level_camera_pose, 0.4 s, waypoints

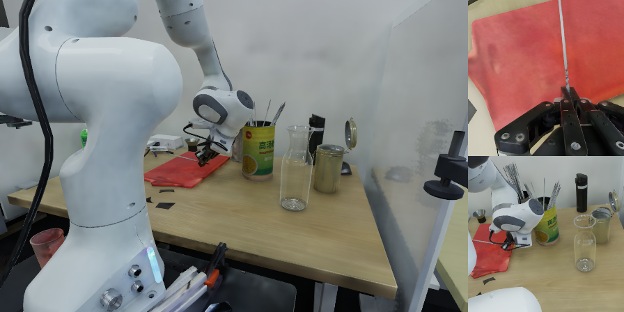R -127 323 907, -48 75 46, 67 -2 74, 5. Camera 386, 0 31 95, 100 0 0
R468581477452575546567498574005

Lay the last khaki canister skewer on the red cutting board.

R469587477452575545568500573000
